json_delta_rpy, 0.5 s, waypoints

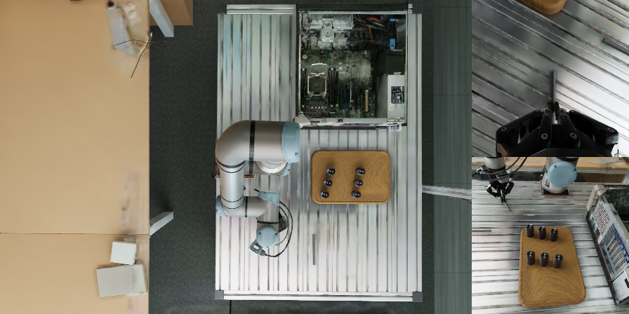R 124 -275 12, 0 0 -100, 46 -89 0, 10. Camera 52 -37 2010, -2 2 -100, 100 1 -2

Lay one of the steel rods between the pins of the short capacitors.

{"arm": {"position": {"x": 154.3, "y": 101.6, "z": 76.5}, "rotation": {"roll": -0.1, "pitch": 0.1, "yaw": 30.9}, "grip": 0.00}}
